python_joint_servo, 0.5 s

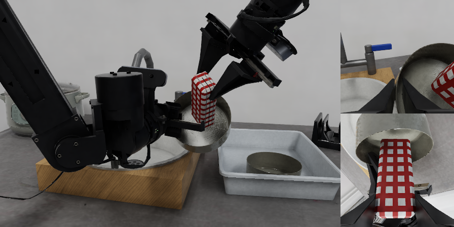R joints 35 79 81 -59 -21 85, 247 -54 236, 17 58 -80, -65 -54 -53, 42. L joints -60 97 33 67 -46 5, 310 12 174, 97 -25 -2, -25 -97 -4, 8. Camera -215 -75 311, 95 17 -26, 18 -98 0
right.servo_j([0.620, 1.385, 1.421, -1.026, -0.371, 1.481])
right.gripper.move(0.042)
left.servo_j([-1.053, 1.696, 0.574, 1.170, -0.799, 0.081])
left.gripper.move(0.008)

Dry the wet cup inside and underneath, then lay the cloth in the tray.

right.servo_j([0.657, 1.240, 1.443, -1.125, -0.306, 1.357])
right.gripper.move(0.000)
left.servo_j([-0.989, 1.564, 0.558, 0.908, -0.707, -0.145])
left.gripper.move(0.000)
